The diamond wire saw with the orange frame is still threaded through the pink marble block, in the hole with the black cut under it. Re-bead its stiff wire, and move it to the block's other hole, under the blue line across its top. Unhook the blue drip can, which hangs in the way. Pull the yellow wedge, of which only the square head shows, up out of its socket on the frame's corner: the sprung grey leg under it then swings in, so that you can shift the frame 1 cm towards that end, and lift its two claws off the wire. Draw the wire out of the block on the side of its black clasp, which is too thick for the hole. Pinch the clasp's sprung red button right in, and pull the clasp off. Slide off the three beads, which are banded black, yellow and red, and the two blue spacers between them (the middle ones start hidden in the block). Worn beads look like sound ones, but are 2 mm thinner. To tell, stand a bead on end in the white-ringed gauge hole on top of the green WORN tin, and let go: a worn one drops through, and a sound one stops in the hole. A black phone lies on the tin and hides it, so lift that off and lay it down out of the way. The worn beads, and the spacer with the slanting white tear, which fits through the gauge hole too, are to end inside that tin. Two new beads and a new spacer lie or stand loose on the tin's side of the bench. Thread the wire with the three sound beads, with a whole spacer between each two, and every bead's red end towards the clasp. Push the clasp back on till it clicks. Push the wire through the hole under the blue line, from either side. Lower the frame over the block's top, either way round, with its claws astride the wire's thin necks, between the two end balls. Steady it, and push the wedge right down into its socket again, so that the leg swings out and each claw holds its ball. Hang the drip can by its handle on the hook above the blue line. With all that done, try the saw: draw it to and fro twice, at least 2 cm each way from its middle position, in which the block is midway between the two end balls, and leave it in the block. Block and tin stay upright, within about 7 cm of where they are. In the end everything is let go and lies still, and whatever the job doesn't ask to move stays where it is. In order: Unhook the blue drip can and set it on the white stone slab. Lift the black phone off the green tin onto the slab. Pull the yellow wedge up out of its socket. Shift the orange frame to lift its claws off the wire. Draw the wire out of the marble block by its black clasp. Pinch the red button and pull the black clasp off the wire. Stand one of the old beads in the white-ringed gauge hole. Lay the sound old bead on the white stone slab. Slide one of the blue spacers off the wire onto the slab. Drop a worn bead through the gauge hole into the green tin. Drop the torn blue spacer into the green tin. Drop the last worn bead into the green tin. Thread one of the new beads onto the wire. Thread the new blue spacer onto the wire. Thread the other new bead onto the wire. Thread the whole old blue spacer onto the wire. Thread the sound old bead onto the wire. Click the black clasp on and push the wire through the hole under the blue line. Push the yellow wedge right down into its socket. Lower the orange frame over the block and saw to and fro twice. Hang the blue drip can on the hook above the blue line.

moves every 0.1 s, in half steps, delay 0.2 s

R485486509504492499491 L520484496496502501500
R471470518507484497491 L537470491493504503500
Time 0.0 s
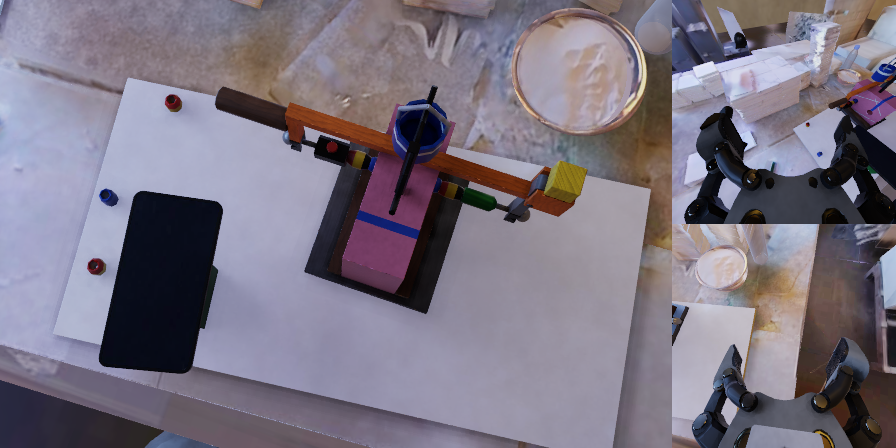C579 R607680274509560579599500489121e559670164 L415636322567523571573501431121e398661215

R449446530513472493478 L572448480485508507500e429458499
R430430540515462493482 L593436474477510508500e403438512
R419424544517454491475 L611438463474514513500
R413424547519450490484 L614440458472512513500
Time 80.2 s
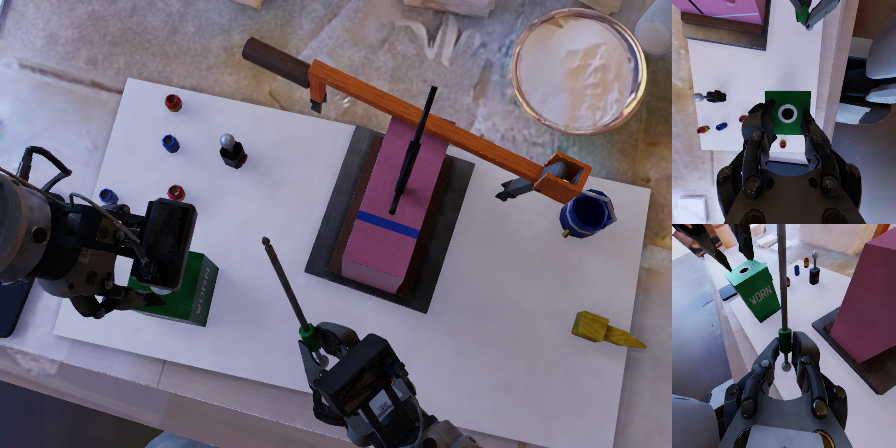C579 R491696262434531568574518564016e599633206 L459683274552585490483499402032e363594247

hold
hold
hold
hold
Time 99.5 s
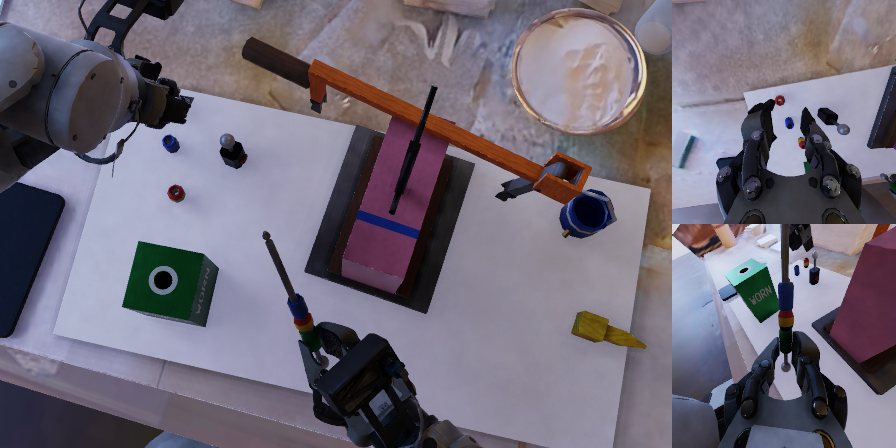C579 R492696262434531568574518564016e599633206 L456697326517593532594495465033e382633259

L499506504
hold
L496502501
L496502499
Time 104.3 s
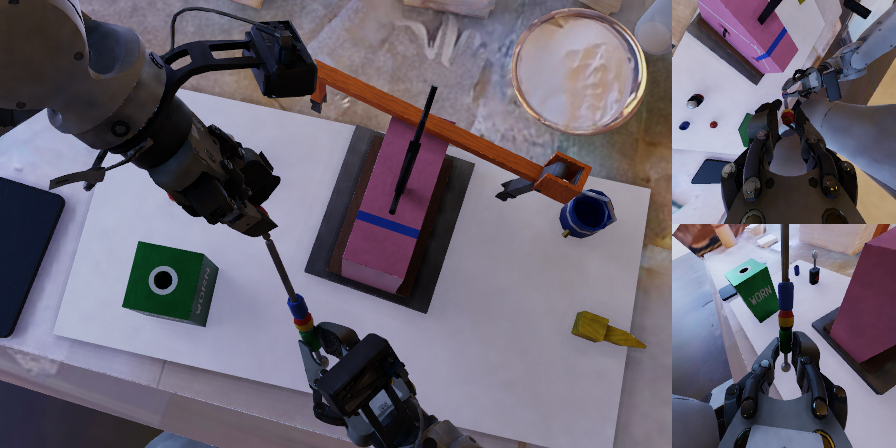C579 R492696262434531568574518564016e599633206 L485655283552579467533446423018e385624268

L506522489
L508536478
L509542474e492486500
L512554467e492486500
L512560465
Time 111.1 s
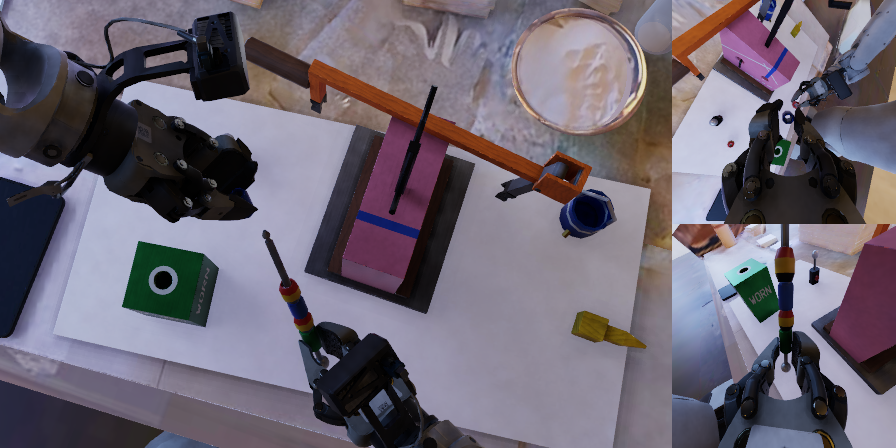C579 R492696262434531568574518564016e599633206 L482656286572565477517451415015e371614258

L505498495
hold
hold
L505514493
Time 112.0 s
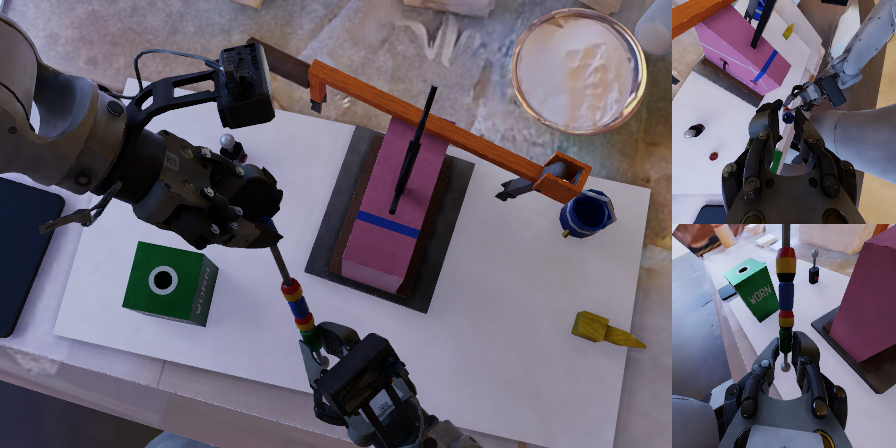C579 R492696262434531568575518564016e599633206 L487661281574562475516447417015e372617258

L506518487500500500519
L501506494500500500519
L500500498500500498515
hold
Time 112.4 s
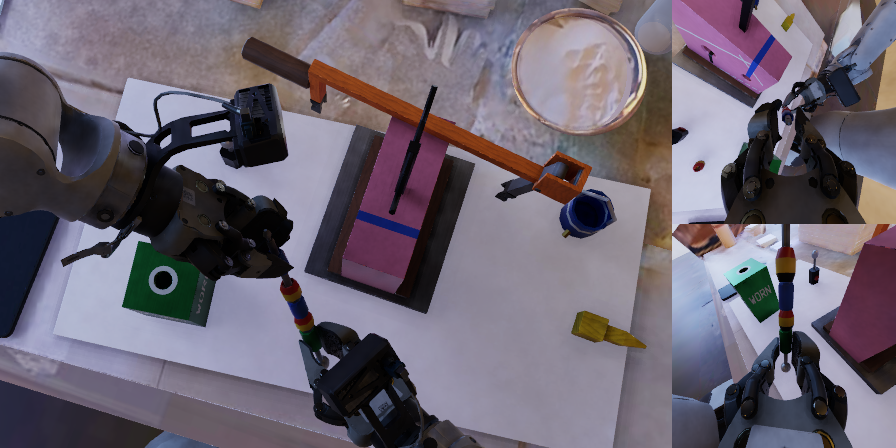C579 R492696262434531568574518564016e599633206 L489668276574562474516447417023e373619257

hold
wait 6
L482496499
L463494497
L460504503505502503500
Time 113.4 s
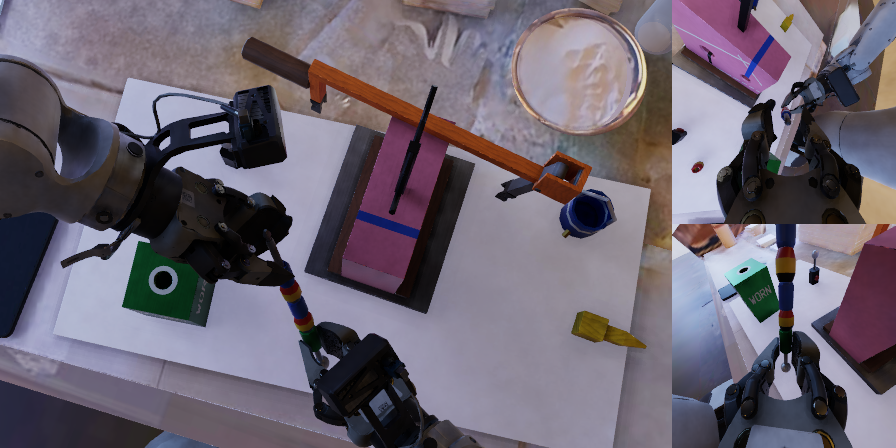C579 R492696262434531568574518564016e599633206 L488668276574562474515446417032e372618256

L465512509509506506500
L455528533520512510500
L443542554531516512500
L436554571535518514500
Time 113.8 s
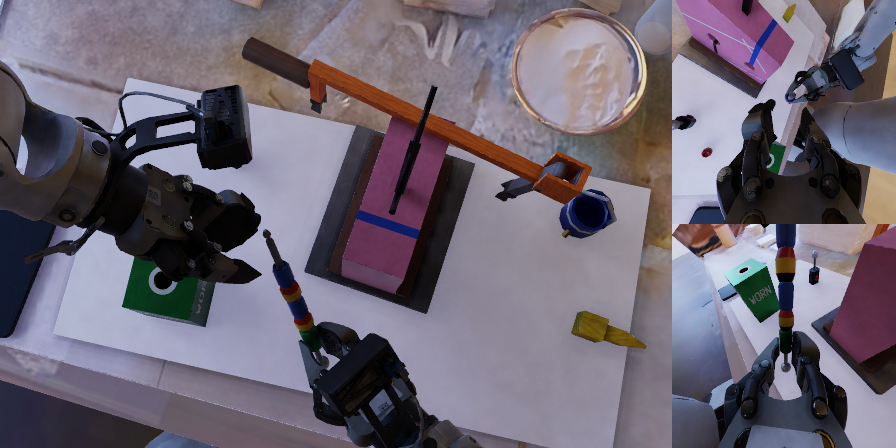C579 R492696262434531568574518564016e599633206 L480669278572565474513451414032e369613254

L435562575537520513500
L440574570535516512500
L446584557532514510500
L456582539526512507500
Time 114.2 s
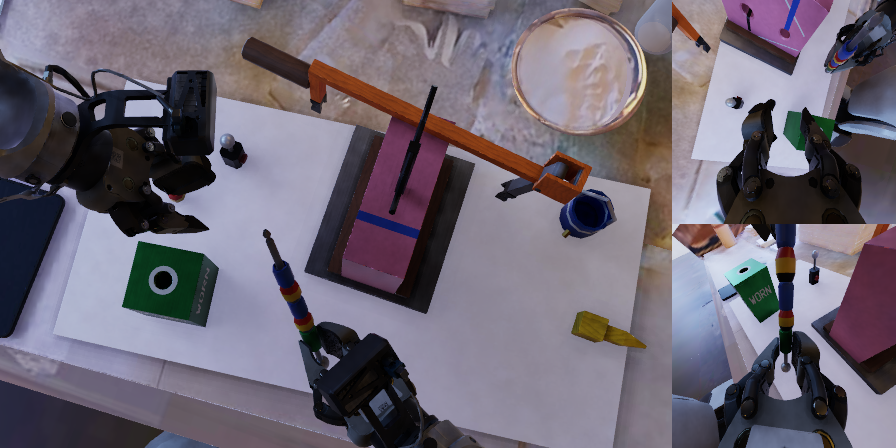C579 R492696262434531568574518564016e599633206 L467681292562577484503477403032e368613254

L468574524521508504500e502530487
L480554512513506502500e502524487
L488536502506502501500
L496516503
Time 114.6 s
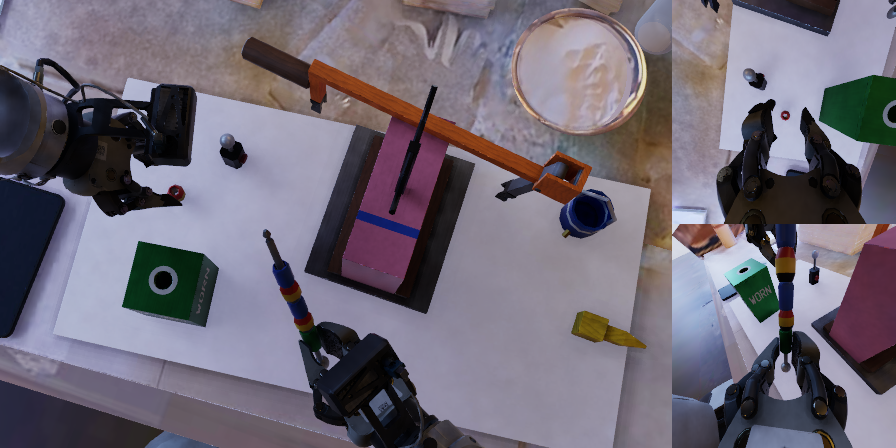C579 R492696262434531568574518564016e599633206 L458696301557582495496497400032e369617252

L502506498
hold
hold
hold
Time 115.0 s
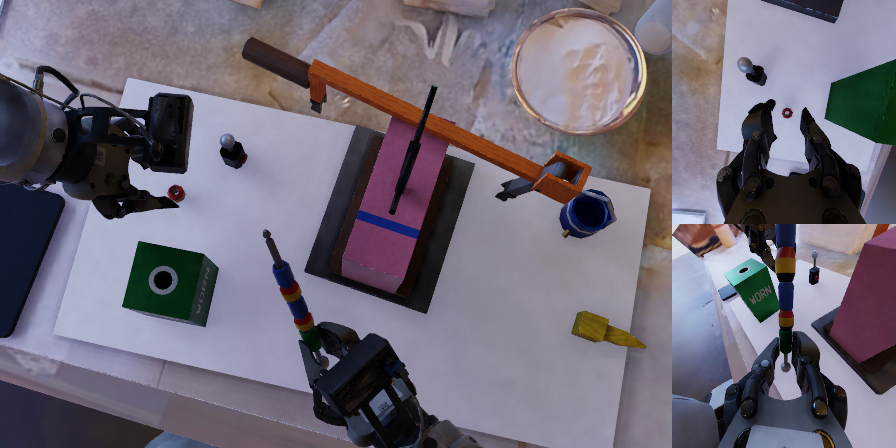C579 R492696262434531568574518564016e599633206 L457699301557582497495499400032e369619252

L502520500
L500538500
L499542496
L501538494
L501520496500500498468
L501506496500500498468
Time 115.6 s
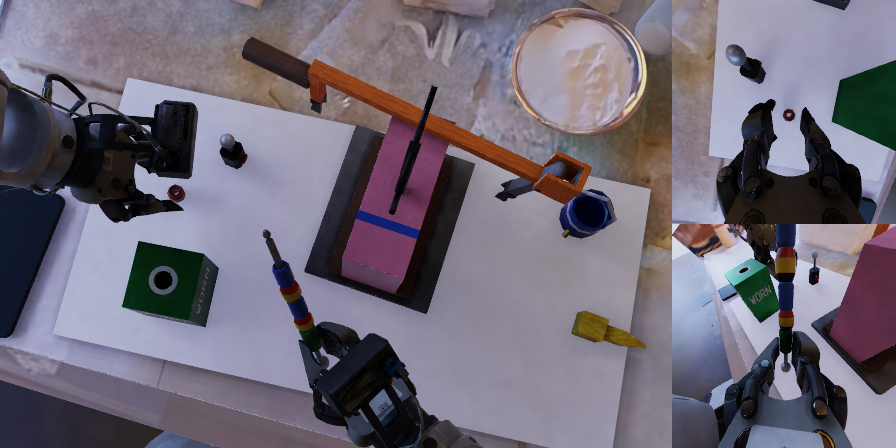C579 R492696262434531568574518564016e599633206 L457706302557582497496500400032e370622252

L500502498500500500481
L498502500500500500484
L498502500500500500484
L498502500500500500484
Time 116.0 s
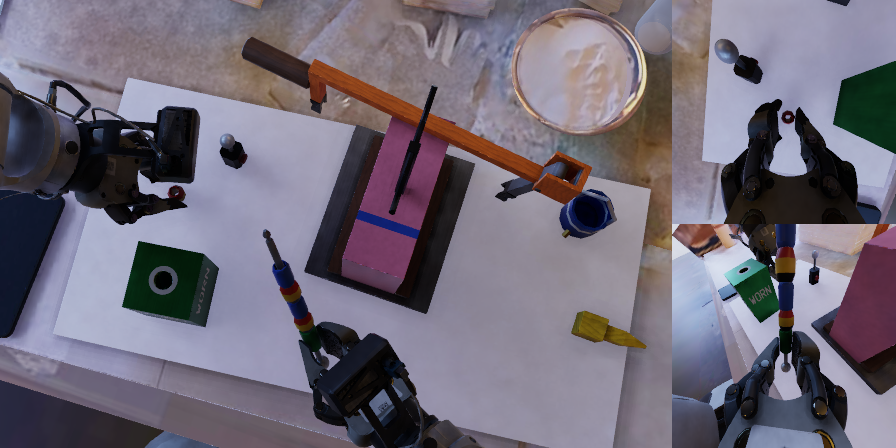C579 R492696262434531568574518564016e599633206 L457707301558582497495499400017e371623251

hold
hold
L500482498
L500464498
L517438495491496494490
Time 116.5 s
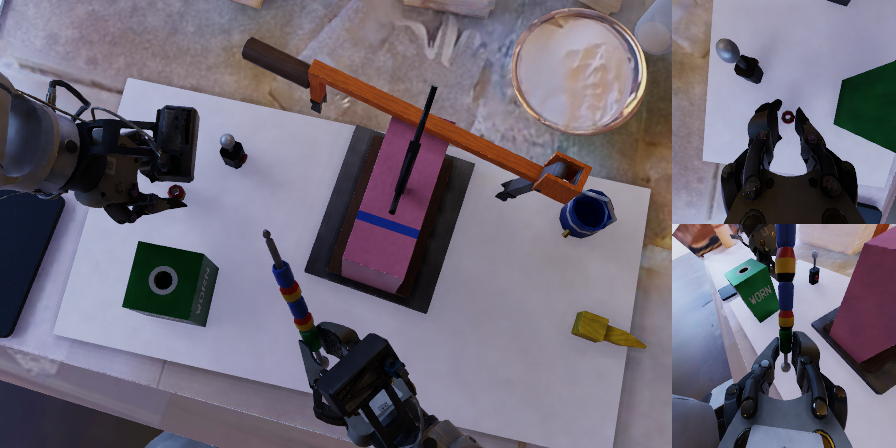C579 R492696262434531568574518564016e599633206 L457707301558581497496499400017e371623252

L533426490482492489490
L544406484477492488490
L549392479475492486490
L551384478475490488490
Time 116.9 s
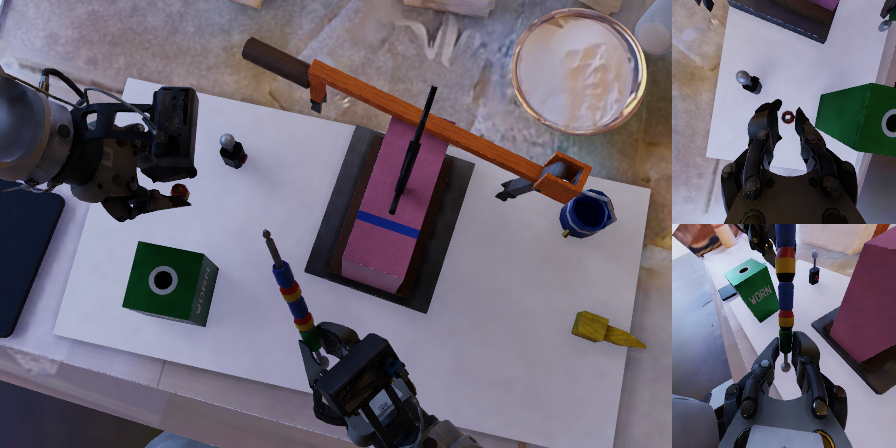C579 R492696262434531568574518564016e599633206 L461695298562578490500488401017e369618252

L550386474476490492490
L553388470476494492490
L555392465476494492490
L557414467478494492490
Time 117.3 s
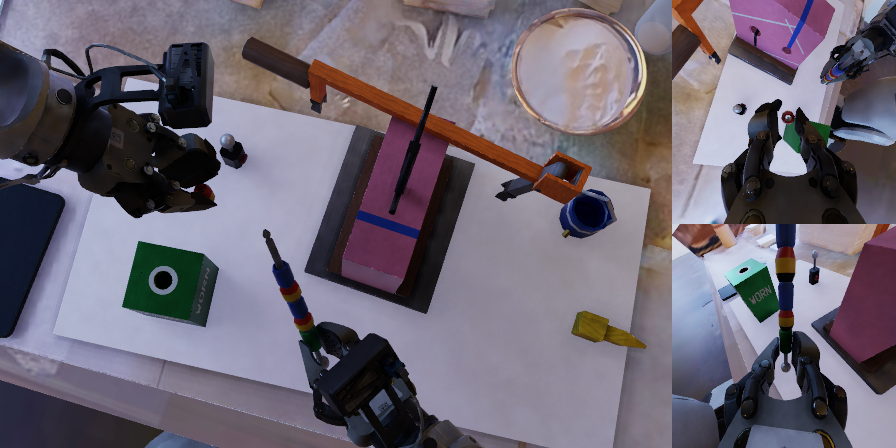C579 R492696262434531568574518564016e599633206 L472672292568570480506467406017e369614255

L555434465478498492490
L544462473482500493490e521534514
L533482482489500494490e518532509
L519492490493500495490
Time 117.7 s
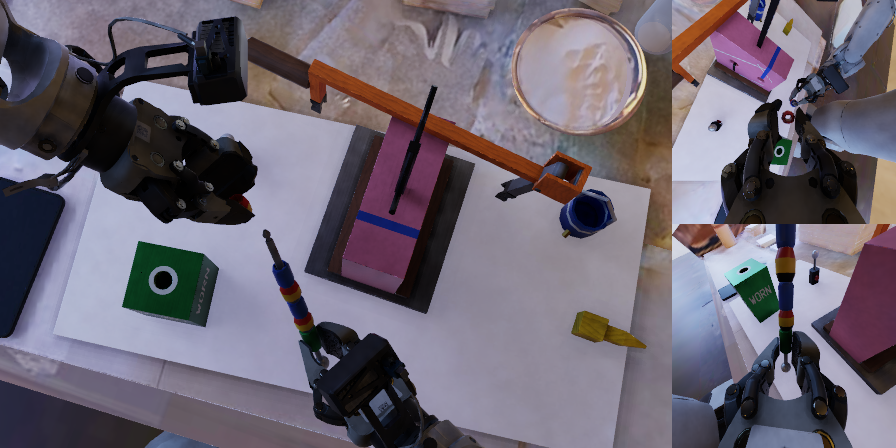C579 R492696262434531568574518564016e599633206 L482656286573563472508451413017e372616258

L506498497
hold
hold
hold
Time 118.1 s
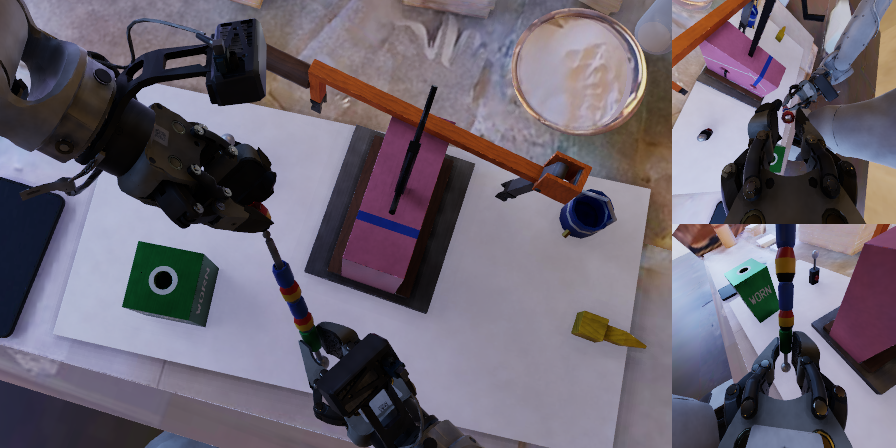C579 R492696262434531568574518564016e599633206 L485655284574560469507447415017e374620259

L503510493
L506520487500498498490
L508532478
L507540474
L508534476
L506526478
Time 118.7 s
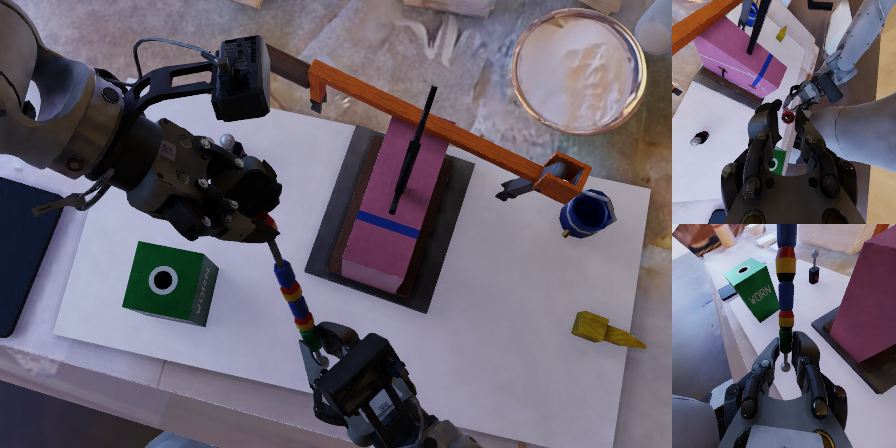C579 R492696262434531568575518564016e599633206 L487659282575559470507448415017e374620258

L504514487500500500517
L503506493500500500517
L502500498500500500514
hold
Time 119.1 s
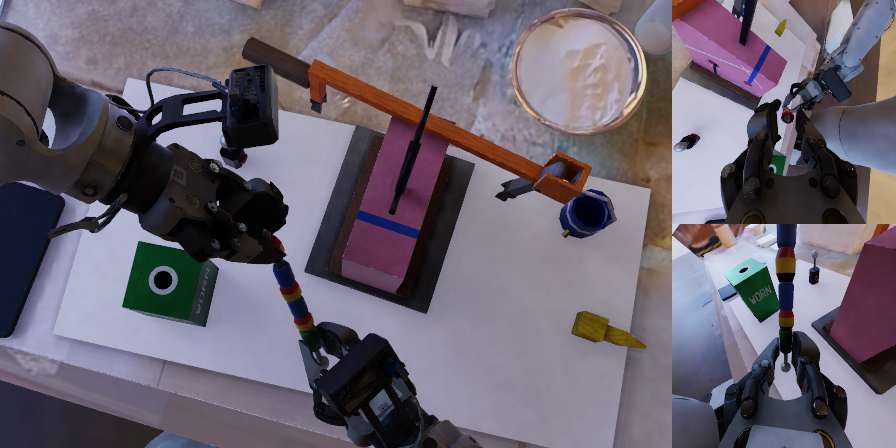C579 R492696262434531568574518564016e599633206 L487664279575559470507448415025e373622257

hold
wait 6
L480498500
L459494500
L454506513509500502500
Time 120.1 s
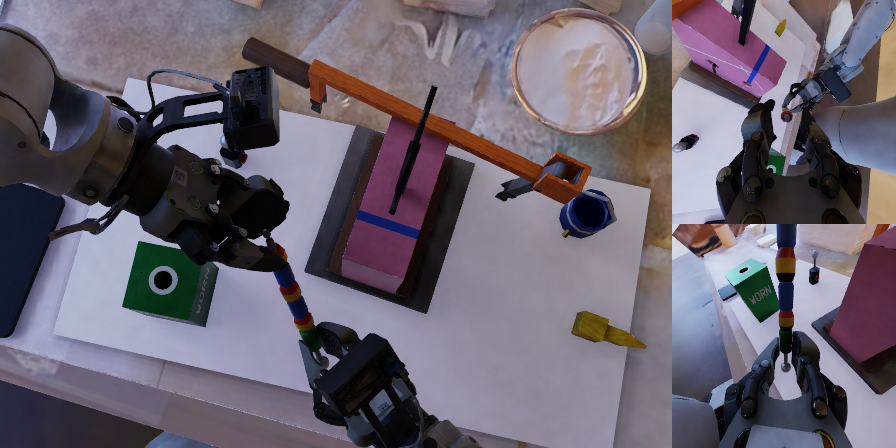C579 R492696262434531568574518564016e599633206 L487664278575559470507447415033e373621256

L457518522517498503500
L449540544527498501505
L441556564533498502505
L440572583533498502506
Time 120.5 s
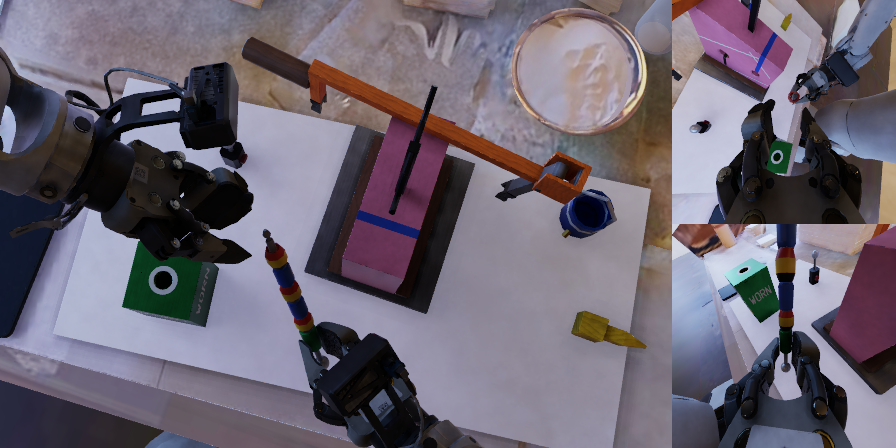C579 R492696262434531568574518564016e599633206 L479666282575561475507456411034e368614253

L447576587530500498500
L460584589527500493500
L469590585527502491500
L484586566523502492500e533586494
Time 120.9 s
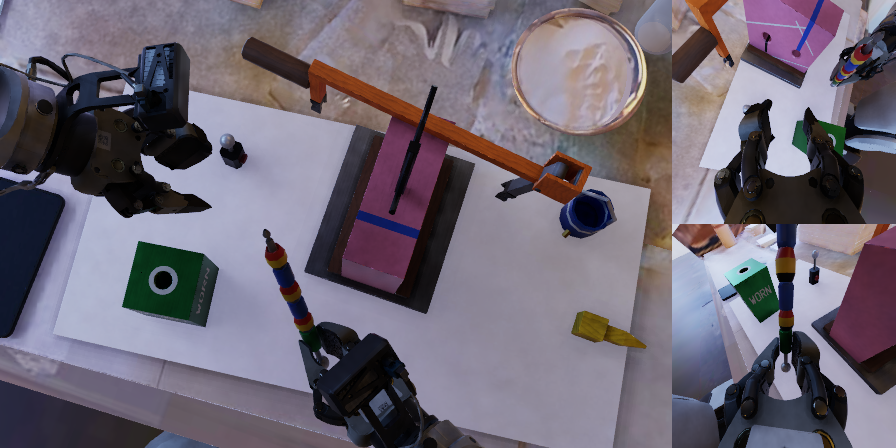C579 R492696262434531568574518564016e599633206 L468680299576564490506479402040e368615251

L495578550521504490500e538580495
L505556528515504491500
L505540513509500494500
L505516505506500497500
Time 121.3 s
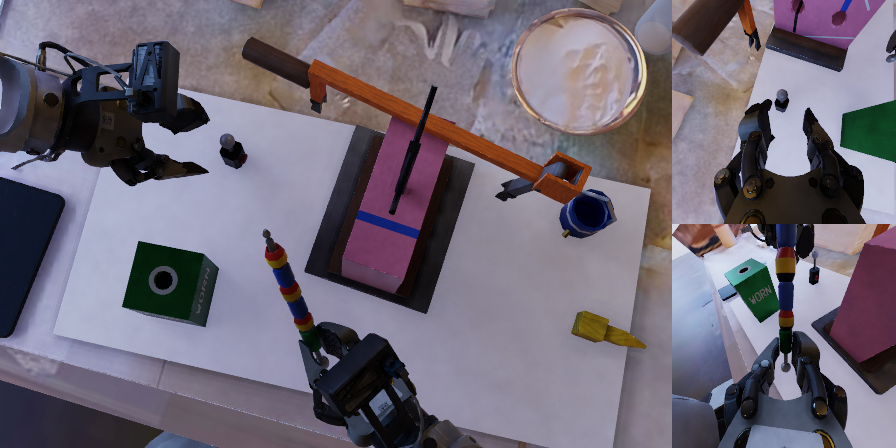C579 R492696262434531568574518564016e599633206 L465697311580560498501496400040e374630250

L498506502e499494506
Le497490507
hold
hold
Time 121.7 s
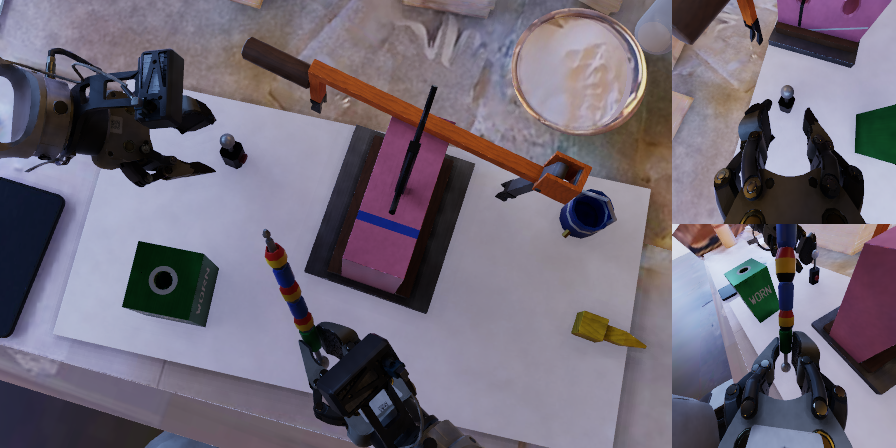C579 R492696262434531568574518564016e599633206 L466700312581559500501499400040e376633250

hold
L514512501
L533524500
L538528499
L533526500
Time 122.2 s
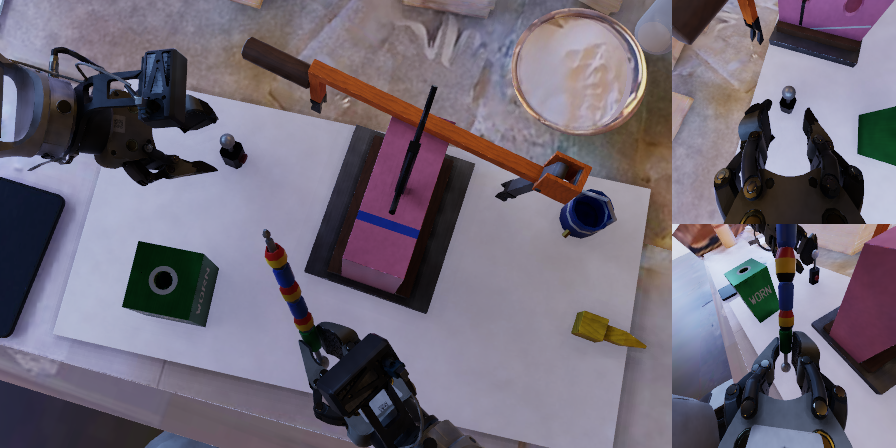C579 R492696262434531568574518564016e599633206 L468701312581559501501500400040e376633251

L518514501500500500460e511500516
L506506499500500500460e501490514
L496502501500502500474
L498502502500500500474
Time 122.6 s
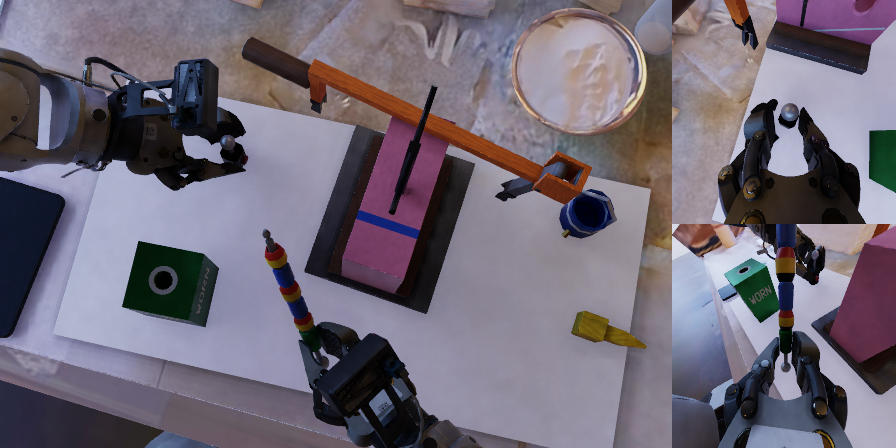C579 R492696262434531568574518564016e599633206 L473705312581558500501499400027e380637253

L498502502500500500474
hold
hold
hold
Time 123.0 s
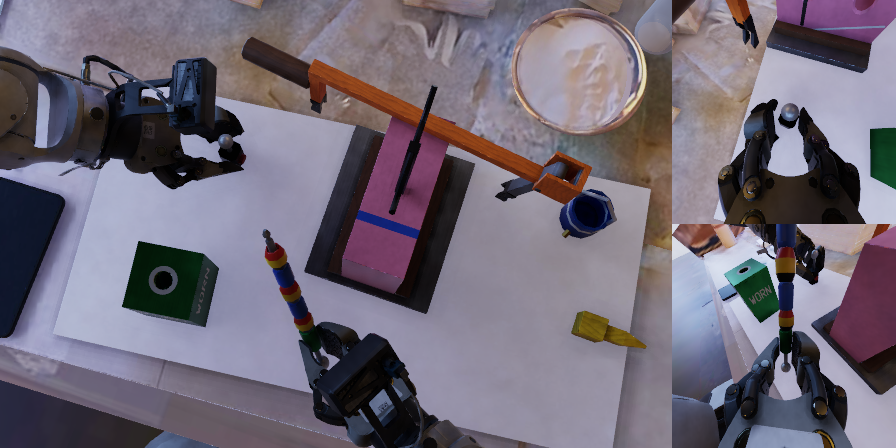C579 R492696262434531568574518564016e599633206 L473705312581558500500500400027e380636253

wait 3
R488498510489500494490 L500482500
R477496521477498488490 L500464502500498502490
R464482533471496485490 L503458516496478503490
R459480540466498480490 L505464526492462501490
R464476533475496486490 L506462521484452501490
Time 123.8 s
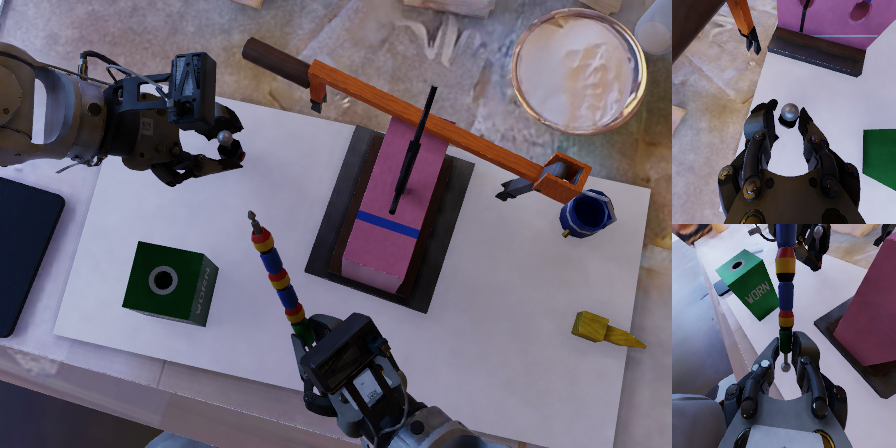C579 R489697264436544563576522562016e598631210 L473701313581559503505499400027e378634253

R472478524486496492490 L505456528480444500490
R490494512493500495490 L504448520471448497490
R495496507e498506500 L500446512464450495490
L496440503458458492490
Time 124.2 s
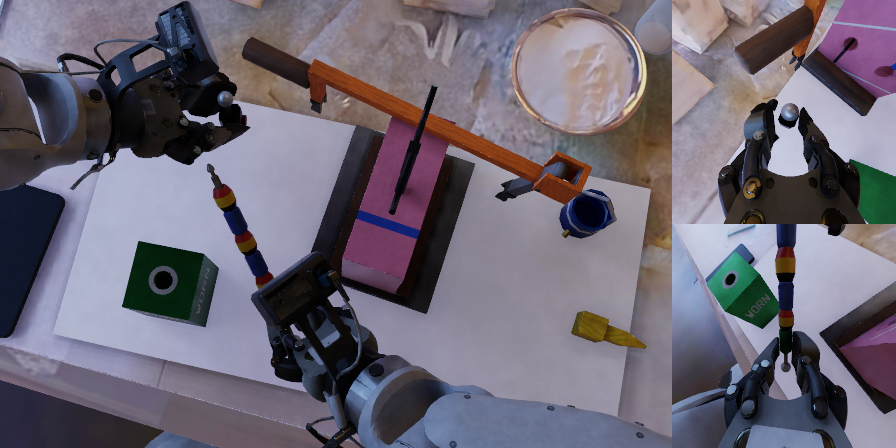C579 R483694270440560553577525559016e593626219 L474694320575562525542485410027e374630251

R502502502 L494438491451466487490
R505502503 L492430481446474486490
R505502503 L494424467444482484490
R504502501 L499422464454486482490
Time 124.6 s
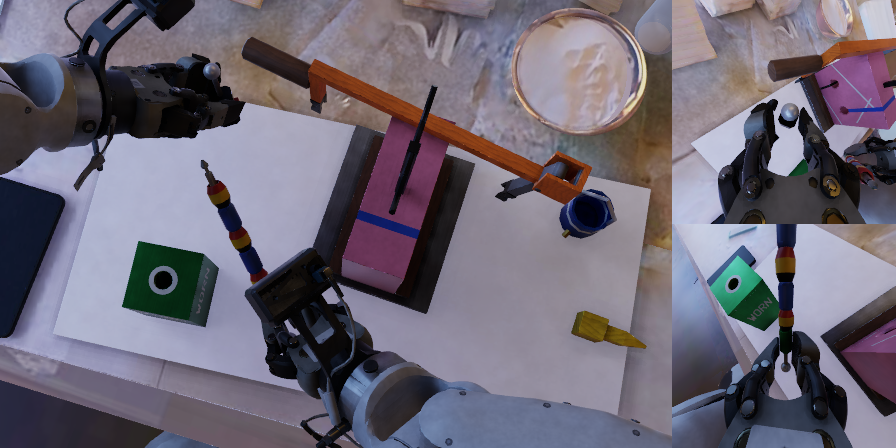C579 R482693270440560553577525559016e593627219 L474682319571566524564454438027e372627250

L503424463464490482490
L504448467475494488490e490490488
L503466481488496492490e494498489
L504482489495498493490
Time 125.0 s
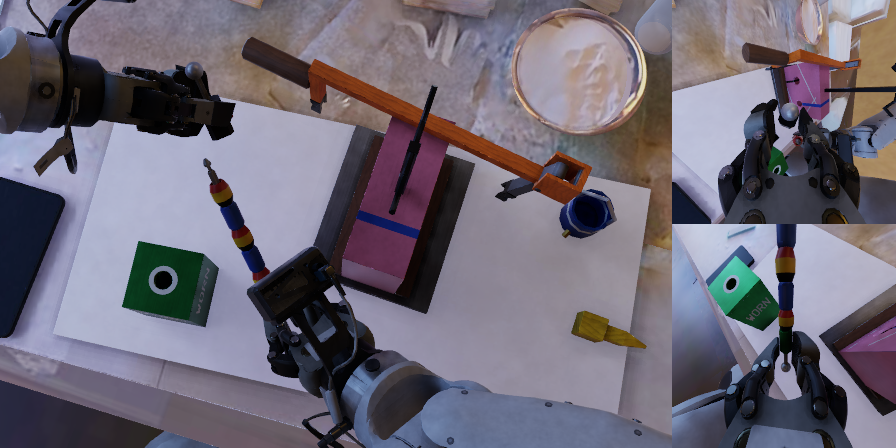C579 R483694270440560553577525559016e593627219 L474666311578562509561429465027e369622249

L501494496
hold
hold
hold
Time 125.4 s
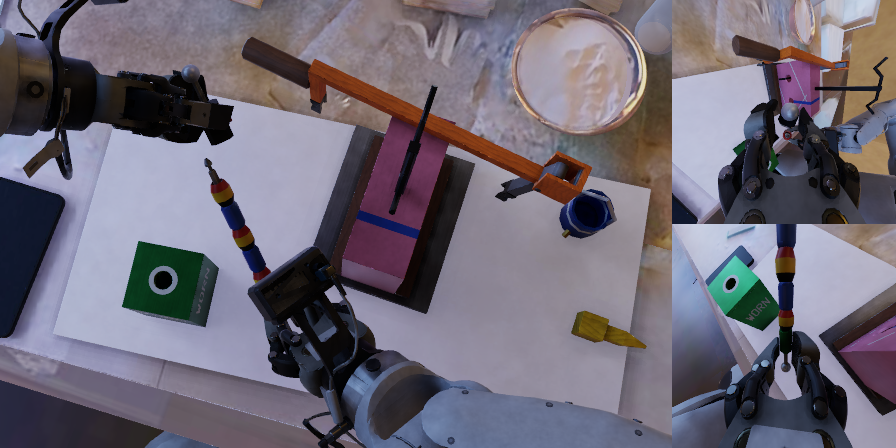C579 R483694270440560553577525559016e593627219 L474665309579560508559426467027e368622248

hold
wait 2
L497498496
L493498493
L490498490
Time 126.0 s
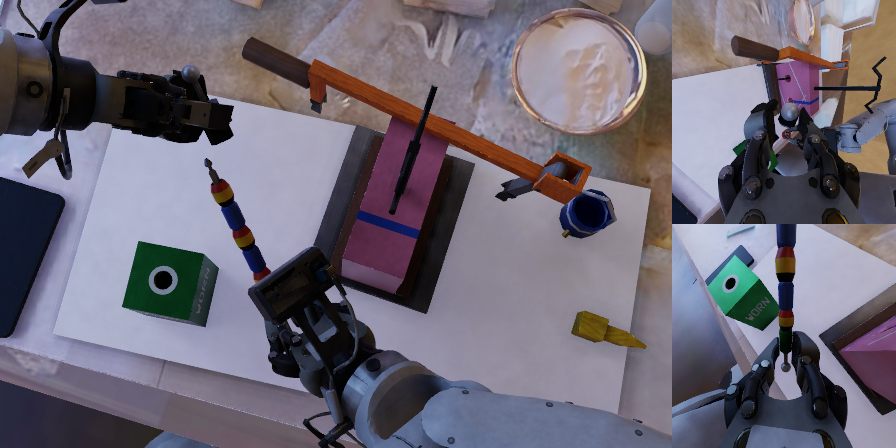C579 R483694270440560553577525559016e593627219 L474664309579560508559426467027e368621248

L490500490500502502490
L492500491
L492498491
L492498491
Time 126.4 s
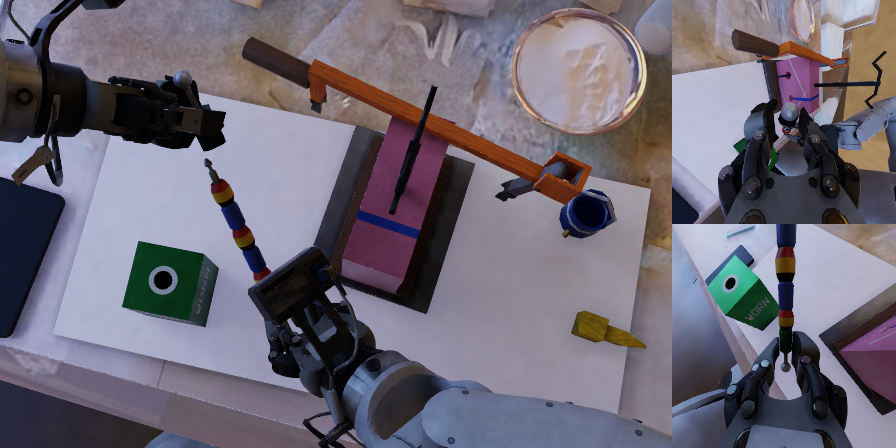C579 R483694270440560553577525559016e593627219 L472664307579560508559427467027e367618247

L492500491
L492500489
L495500493
L499504494
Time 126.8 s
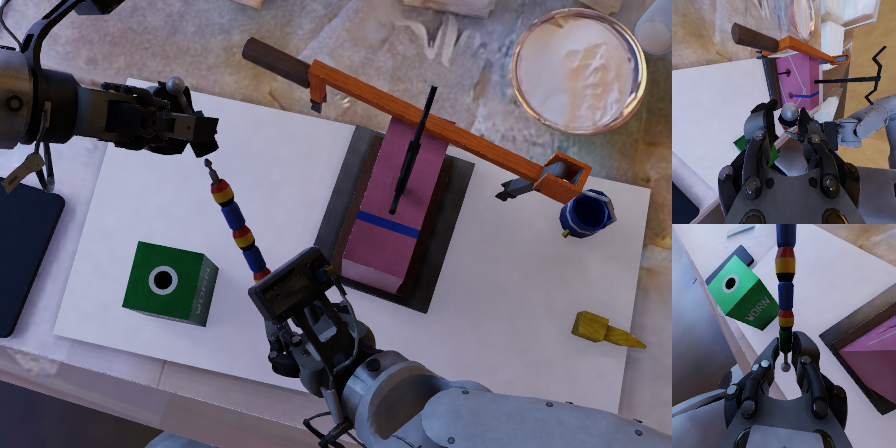C579 R483694270440560553577525559016e593627219 L471663306579560508559427467027e365615246

L502506491
L504508489
L503506493
L503506495
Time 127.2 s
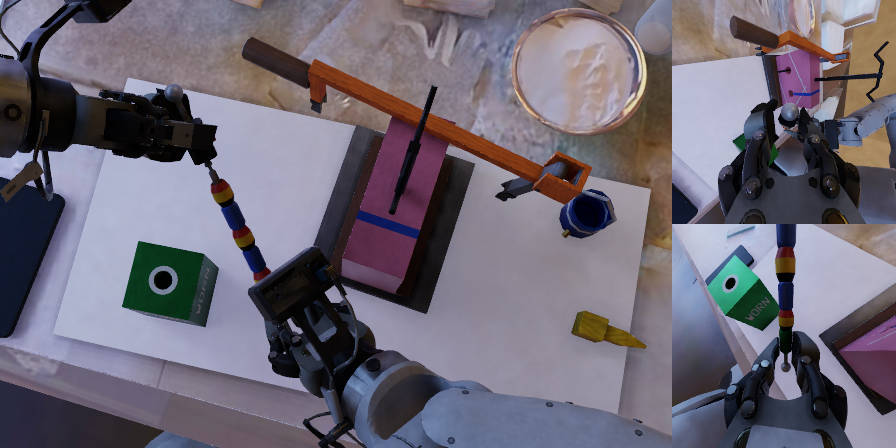C579 R483694270440560553577525559016e593627219 L471664304579561508559427467027e364614245

L503508493
L504510489
L502506491
L505506493
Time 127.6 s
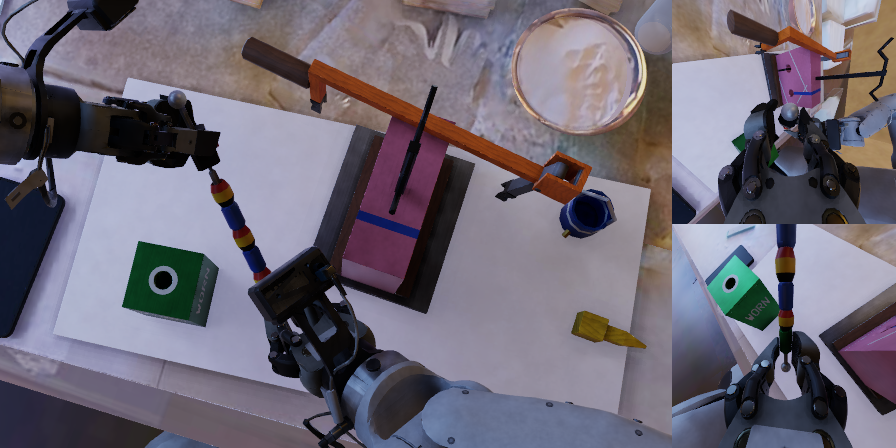C579 R483694270440560553577525559016e593627219 L471665303579561508559427466027e364614245

L505506493
L506508489
L502506491
L502506491
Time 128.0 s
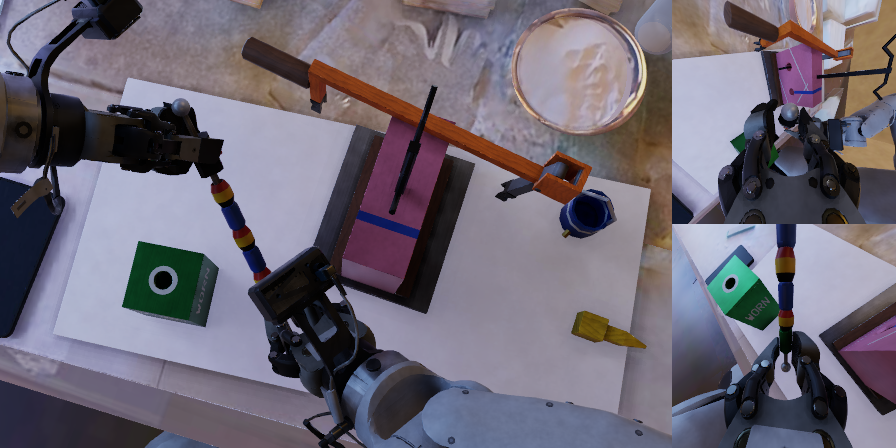C579 R483694270440560553577525559016e593627219 L472666302579561508560427466027e364614245

L504508491
L506510489
L506508489
L504506491
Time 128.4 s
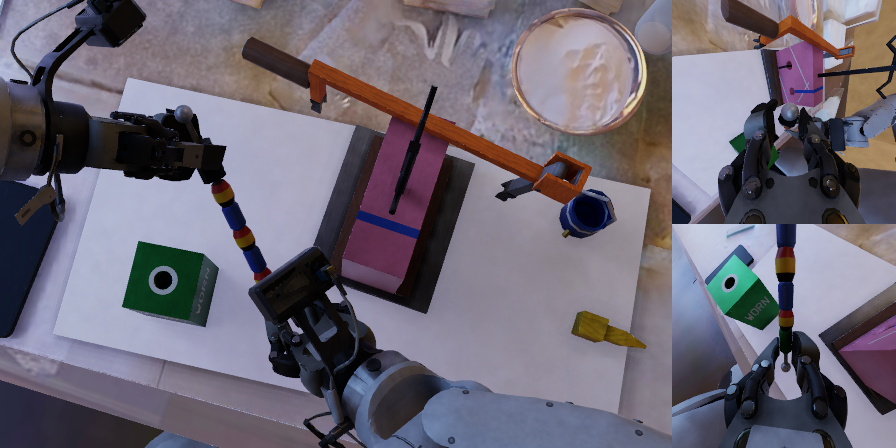C579 R483694270440560553577525559016e593627219 L473667301579561508560427466027e364614244

L504508489
L505510485
L506508487
R496496503 L507508484e503514495
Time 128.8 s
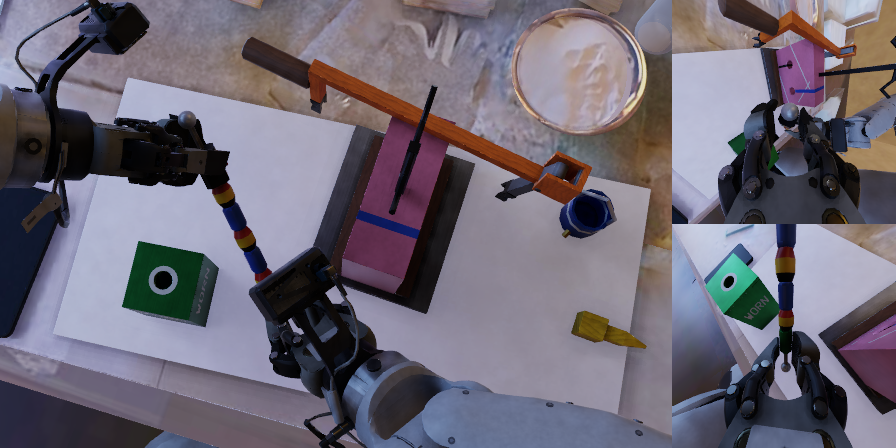C579 R483694270440560553577525558016e593627219 L473668300579561509560427466027e364615244

R496494503 L508510480
R496494503 L508510478
R495492505 L500500500500500500490
R495490505 L500500500
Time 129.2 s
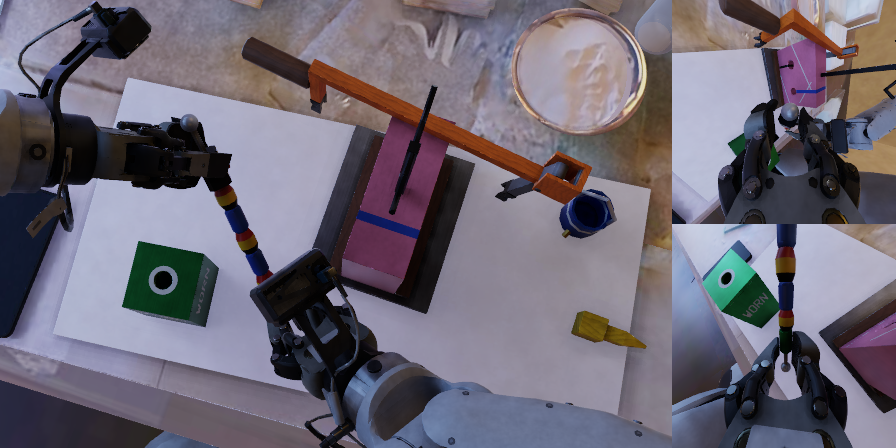C579 R484695269441561552577525558016e593627219 L473669300579561510560428466027e364616243

R495490505
R495492505 L499502496
R495492505 L498500500
R496492503 L496496503
R496492503 L496494503498502500490
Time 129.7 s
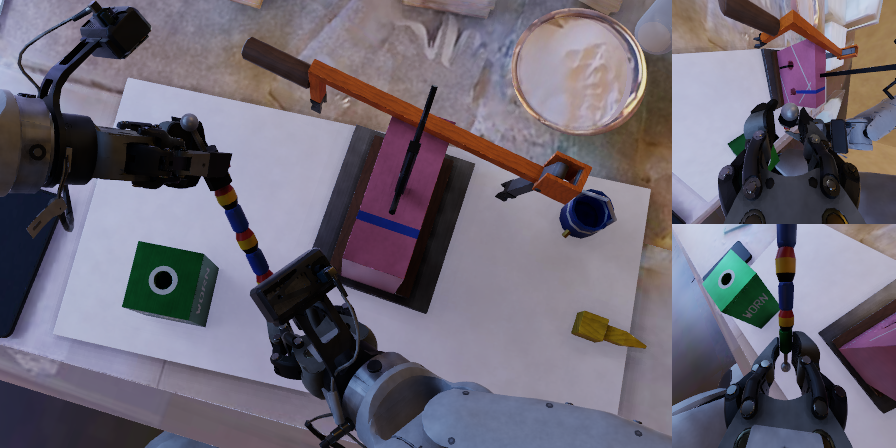C579 R484695270441561553577525558016e593627219 L473669300579561510560428466027e364616243

R496494503 L495494505
R498496502 L494492509498502500490
L494492509
L494492511498500500490
